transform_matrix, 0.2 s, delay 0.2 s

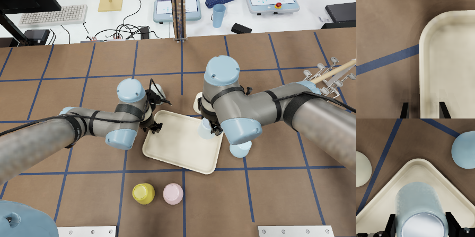R 458 -106 128, 0 0 -100, -89 -45 0, 61. L 485 136 21, 0 0 -100, -31 -95 0, 36. Camera 181 -22 795, 42 4 -91, -2 -100 -5
right matrix: 0.454 -0.891 0.001 0.458 -0.891 -0.454 0.000 -0.106 0.000 -0.001 -1.000 0.128; gripper: 0.061
left matrix: 0.952 -0.306 0.000 0.485 -0.306 -0.952 0.002 0.136 -0.001 -0.002 -1.000 0.021; gripper: 0.036

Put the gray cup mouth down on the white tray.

right matrix: 0.452 -0.892 0.000 0.458 -0.892 -0.452 0.000 -0.106 0.000 0.000 -1.000 0.128; gripper: 0.021
left matrix: 0.976 -0.219 0.000 0.497 -0.219 -0.976 0.003 0.133 -0.001 -0.003 -1.000 0.056; gripper: 0.077
